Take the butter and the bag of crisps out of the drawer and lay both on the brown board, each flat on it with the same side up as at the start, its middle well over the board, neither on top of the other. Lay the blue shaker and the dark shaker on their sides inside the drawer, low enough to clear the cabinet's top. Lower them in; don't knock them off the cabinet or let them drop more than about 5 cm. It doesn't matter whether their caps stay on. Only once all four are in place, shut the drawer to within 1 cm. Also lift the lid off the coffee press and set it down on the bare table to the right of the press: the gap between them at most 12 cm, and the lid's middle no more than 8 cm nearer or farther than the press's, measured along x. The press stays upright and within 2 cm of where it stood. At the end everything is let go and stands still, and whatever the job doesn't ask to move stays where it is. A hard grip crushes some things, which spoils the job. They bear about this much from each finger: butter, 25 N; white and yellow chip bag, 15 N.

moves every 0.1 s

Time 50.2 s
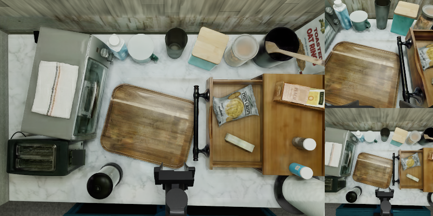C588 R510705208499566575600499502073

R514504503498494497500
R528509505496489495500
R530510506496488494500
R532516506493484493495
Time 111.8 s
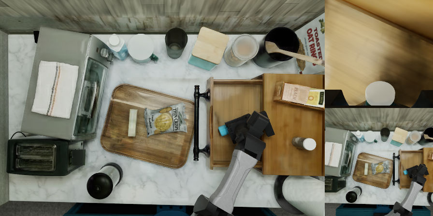C588 R569750237514596523542515410039

R501498502
R501497503
R501497503
R501497503
R502497503
R501497503
R501497503
R501497503502500499517
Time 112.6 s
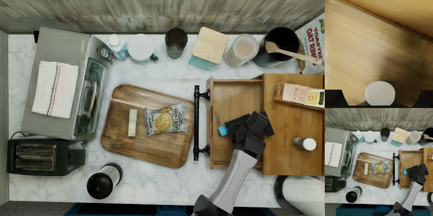C588 R569750237514596523542515410039

R501497503502500500517
R501497502501500500513
R499498500
R499498499
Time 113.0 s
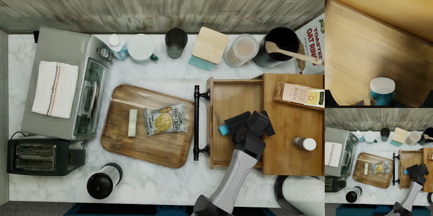C588 R570750238515596524542516411055

hold
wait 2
R500475497503501496500
R500450495507501492500
R501427493511501488500
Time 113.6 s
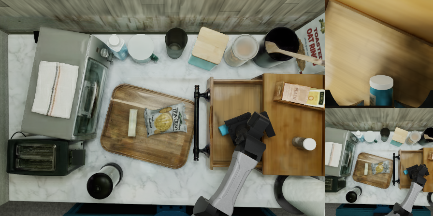C588 R569746237517595525542516411055

R504408494514501484500
R505428497512501487500
R509446495511500484500
R513462492510500482500
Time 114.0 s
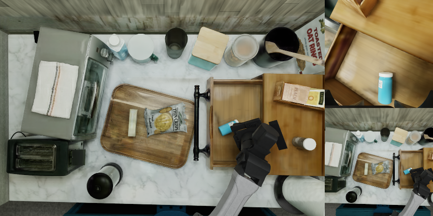C588 R571723236529588538543523413055

R519473488510499478500
R525471491513499474500
R531470495516498470506
R535471498517498468506
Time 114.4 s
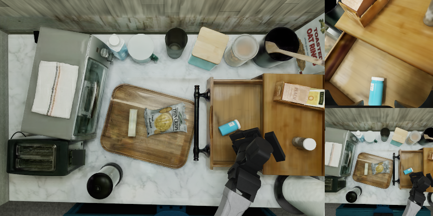C588 R574720229545577545551519416058

R537473499517498468507
R540474498517499468500
R542474495518500467500
R541472493518500467500
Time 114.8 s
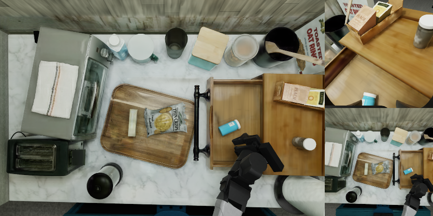C588 R582720226561558554558515420061

R540469492518499467505
R540466493518499467505
R541466491518499466506
R541467489518499466500
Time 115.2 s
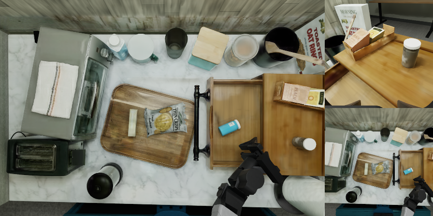C588 R593718222573533560561509422067

R542472487516498469500
R544475487515497471500
R540480490513497475500
R533495493508497482500
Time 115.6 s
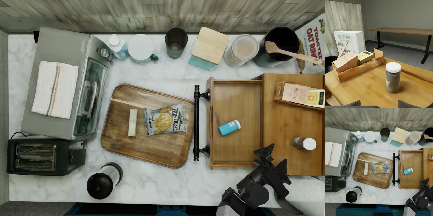C588 R607713217578506562562504422068

R524505496504496489500
R518506497502496493500
R515506497501497495500
R514505497501498496500
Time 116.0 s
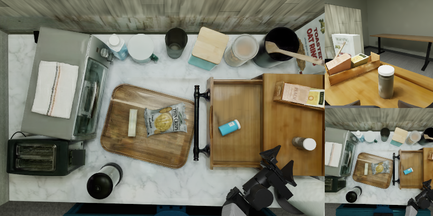C588 R613715216577501564564502423068

R512504498501498497500
R511503498501498497500
R512501498501499497500
R512500499501499497500
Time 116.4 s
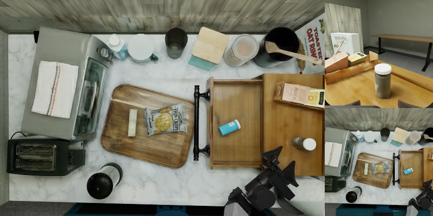C588 R616717215576500565565501424068

R512500499501499497500
R510501499
R507501499
R505501499
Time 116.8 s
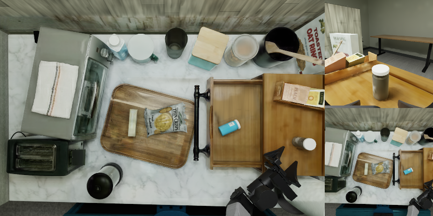C588 R617717215576499565565501424068

R504500500
R504500499
R504500499
R504501499
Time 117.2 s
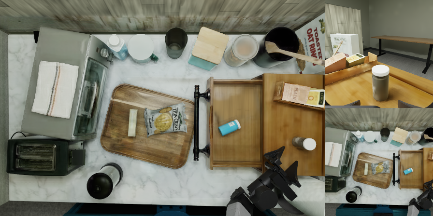C588 R618717215576498565565500424068

R503500499
hold
hold
hold
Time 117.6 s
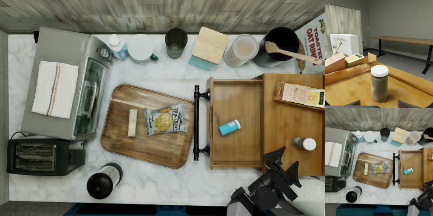C588 R618717215576498565565500424068

hold
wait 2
R511503509
R523506518
R531510524
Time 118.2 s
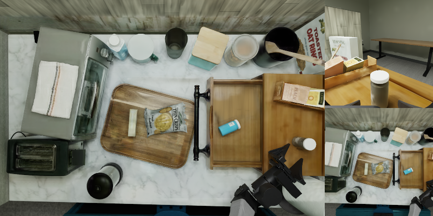C588 R623716219576495565565500424068

R530513524
R526514521497501503500
R518512515497501503500
R513511511497501504500
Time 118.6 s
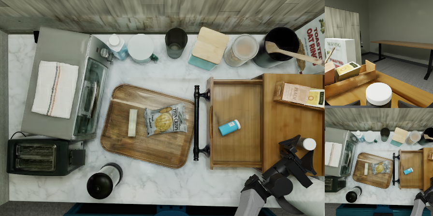C588 R632716226576493565565500424068

R510512508496501504500
R506513506496501504500
R502514502496501504500
R499515500496500505500
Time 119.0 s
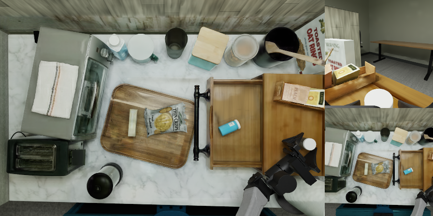C588 R634716228576493565565499424068

R499515500497500504500
R499514500497501504493
R499512500498501504493
R499511500498501503487
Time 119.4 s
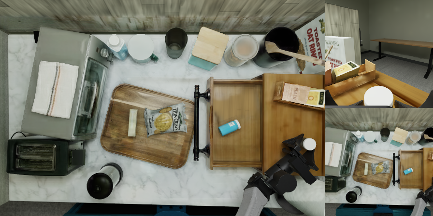C588 R634718228576496565565499424058

R499509500498500503487
R499506500499500502487
R499503500500500501487
R499502500500500501487
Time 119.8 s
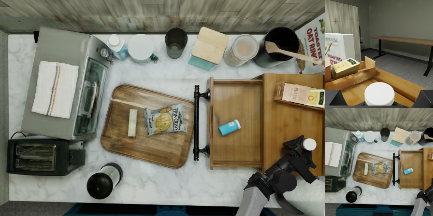C588 R634719227576498565565499424040

R500501500500500500487
R500501500500500500487
R500501500500500500493
R500500500500500500493
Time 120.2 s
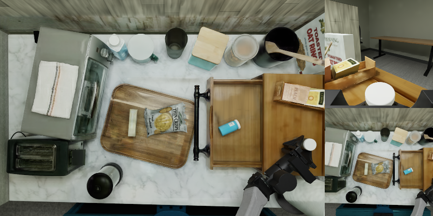C588 R634719227576498565565499424040

R500485500500500500493
R500471500
R500471500
R499472499
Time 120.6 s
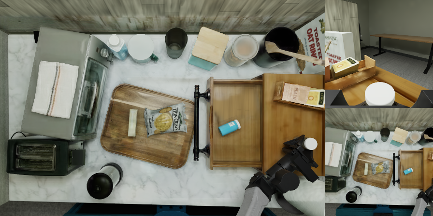C588 R635719228576501565565499424040

R498472498502500498490
R497472498503500497490
R497472498503500497490
R498472498503500496490
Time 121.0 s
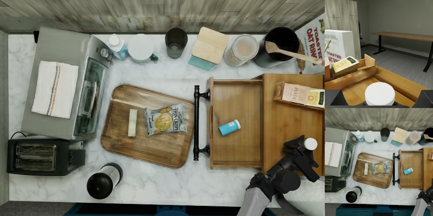C588 R634719228576503565565499424040

R499473499504500496490
R499476500504500496490
R500484501503500496490
R501492501502500498490
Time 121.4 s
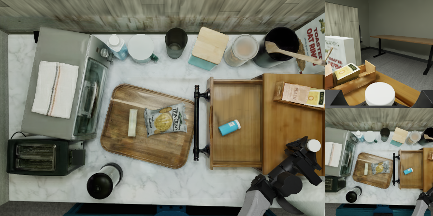C588 R634713227576500565565499424040

R501496502
R501497502
R501498502
hold
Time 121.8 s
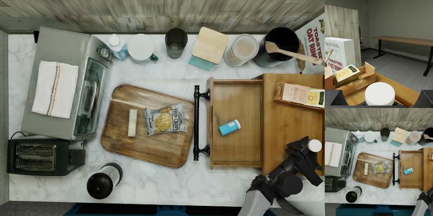C588 R634712227576499565565499424040

hold
R501502500
R501503500
R500504501
R500504501
R500505500
R486505498495501505490
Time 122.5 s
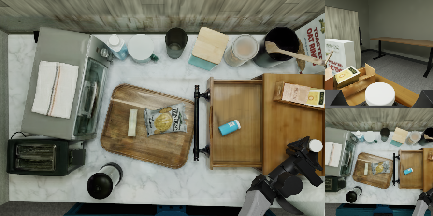C588 R634711227576498565565500424040

R471505496490502510490
R466506493488503512490
R455504493485502514490
R451507491483503515490
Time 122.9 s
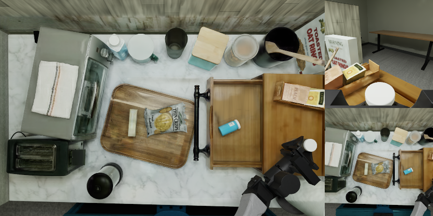C588 R625708228577508563564499423040

R458516487482503516490
R457526483480504518490
R455532481478505521490
R461531482479505519490
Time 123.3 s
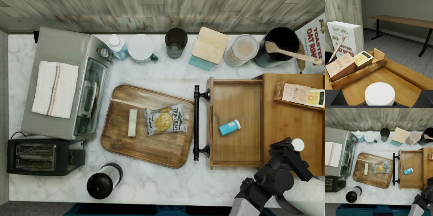C588 R613709226576526559562496422040

R457526483479504519490
R455520482480504519490
R463514481483504516490
R460516479482505516490
